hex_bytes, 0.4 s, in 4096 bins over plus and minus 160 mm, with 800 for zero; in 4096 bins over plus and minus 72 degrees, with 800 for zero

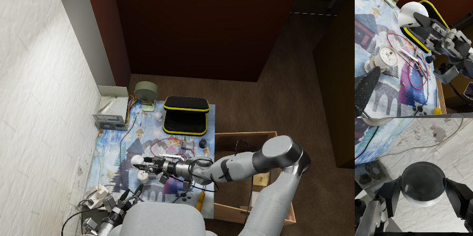R -144 1137 383, -94 24 24, -34 -62 -71, 57. L -145 1132 276, 42 32 85, 61 -79 -1, 99. Camera 1295, 2 88 47, 100 -2 0

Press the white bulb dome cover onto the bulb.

95795B7167CF81A4B295D800800800800800800012
